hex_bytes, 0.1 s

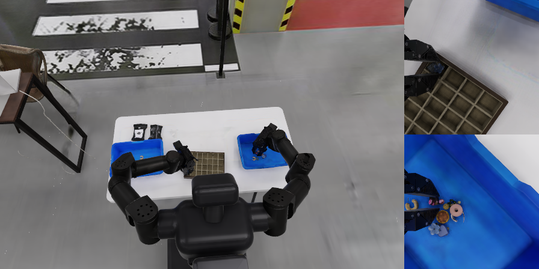R 351 1421 676, 0 100 1, 79 0 -61, 21. L -87 1394 534, 0 100 0, 86 0 51, 21. Camera 1437, 0 87 50, 100 0 0

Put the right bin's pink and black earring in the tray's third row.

7FB7FC7F47F380380EEF4800800800800800800AEC
